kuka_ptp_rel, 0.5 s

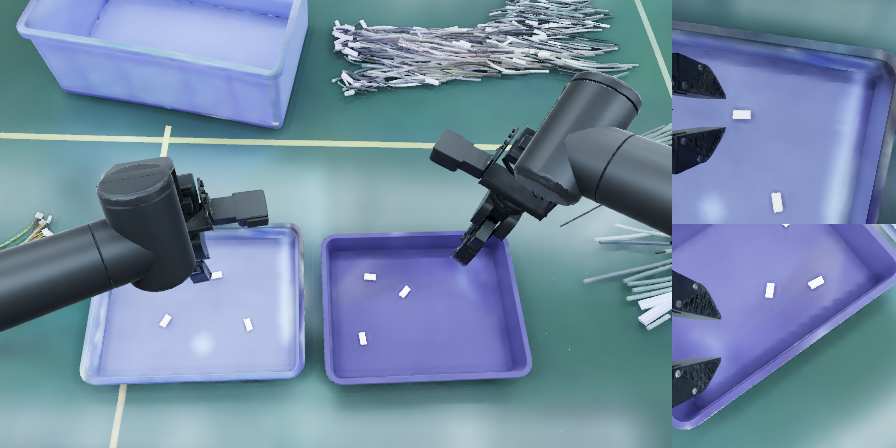R joints -95 -45 114 -85 -65 60 35, 470 -266 104, -9 14 -99, 81 -57 -15, 36. L joints -69 35 -89 -97 8 71 -57, 459 173 61, 0 0 -100, -98 -19 0, 29. Camera 160 -8 872, 42 -5 -91, -3 -100 4

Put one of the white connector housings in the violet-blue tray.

R: PTP_REL {A1 7.11, A2 -8.17, A3 -12.73, A4 0.30, A5 -20.70, A6 10.84, A7 -23.54}
R: GRIP(35.9)
L: PTP_REL {A1 -0.07, A2 -0.24, A3 -0.08, A4 0.20, A5 -0.05, A6 -0.01, A7 -0.10}
L: GRIP(27.8)
